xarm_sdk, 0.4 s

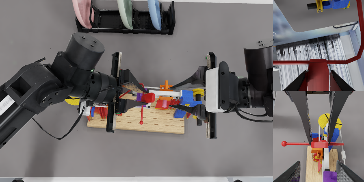R 205 -96 372, 15 83 -54, 98 -7 18, 36. L 217 -30 337, 7 -82 -57, 98 -5 18, 21. Camera -5 9 853, 42 -4 -91, 0 -100 4
right.set_servo_cartesian([204.9, -95.9, 372.0, 161.5, -55.5, 101.6])
right.set_gripper_position(361)
left.set_servo_cartesian([216.7, -29.5, 336.9, 162.3, 53.2, 72.9])
left.set_gripper_position(209)

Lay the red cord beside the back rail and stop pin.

right.set_servo_cartesian([205.0, -96.0, 371.9, 161.5, -55.5, 101.6])
right.set_gripper_position(358)
left.set_servo_cartesian([216.0, -30.1, 339.2, 161.6, 53.5, 72.1])
left.set_gripper_position(0)
